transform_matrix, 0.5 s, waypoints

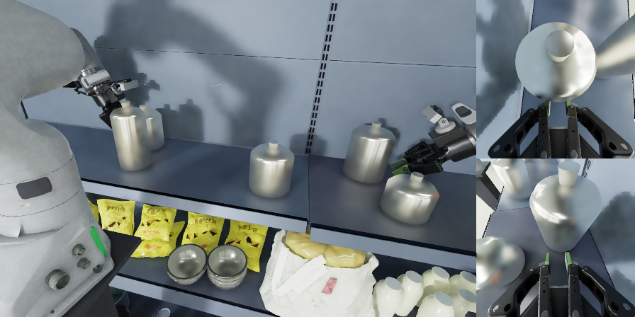R 455 -278 50, 11 73 -68, 99 -13 2, 35. L 466 572 49, -1 -47 -88, -99 -9 6, 35. Camera -234 19 379, 87 20 -46, 24 -97 3
right matrix: 0.071 0.992 0.108 0.455 0.673 -0.127 0.729 -0.278 0.736 0.021 -0.676 0.050; gripper: 0.035
left matrix: 0.112 -0.994 -0.010 0.466 -0.876 -0.094 -0.474 0.572 0.470 0.062 -0.881 0.049; gripper: 0.035

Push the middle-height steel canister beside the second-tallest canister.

right matrix: 0.055 0.991 0.120 0.478 0.672 -0.125 0.730 -0.192 0.739 0.041 -0.673 0.044
left matrix: 0.132 -0.991 -0.012 0.477 -0.875 -0.110 -0.471 0.475 0.466 0.073 -0.882 0.045
